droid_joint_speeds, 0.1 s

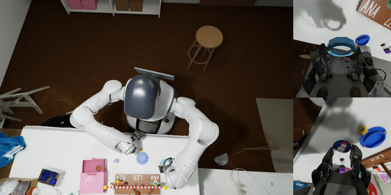R joints -139 70 147 -111 -31 -57 30, 321 -50 55, -2 4 -100, 52 86 3, 55. L joints -68 -73 80 -98 -103 36 -54, 374 223 134, -17 -14 -97, 59 -81 2, 86. Camera 328 77 1340, -31 -8 -95, -25 97 0

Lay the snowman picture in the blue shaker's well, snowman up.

[0.22, 0.39, -0.26, 0.23, -1.49, 0.01, -1.72, 0.88, 0.02, 0.00, 0.00, 0.00, -0.01, 0.00, 0.00, 0.61]
